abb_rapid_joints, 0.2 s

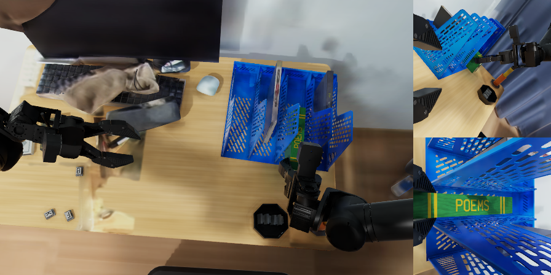R joints -93 -46 136 -129 -116 -28 -66, 437 -166 85, 60 -6 -80, -9 -100 1, 34. L joints 100 113 74 -64 43 -70 -59, 412 254 233, 3 -89 -45, -70 30 -65, 59. Camera 148 61 1071, 34 2 -94, 6 -100 0
T_ROB_R: MoveAbsJ [-93.0,-46.3,135.7,-128.7,-115.7,-27.8,-66.3], vmax, fine, tool0;
T_ROB_R: g_MoveTo 33.9;
T_ROB_L: MoveAbsJ [99.9,112.6,73.9,-64.0,43.1,-69.5,-59.4], vmax, fine, tool0;
T_ROB_L: g_MoveTo 58.8;

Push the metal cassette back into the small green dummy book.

T_ROB_R: MoveAbsJ [-92.8,-45.8,135.5,-127.6,-115.8,-27.7,-65.7], vmax, fine, tool0;
T_ROB_R: g_MoveTo 0.0;
T_ROB_L: g_MoveTo 60.1;
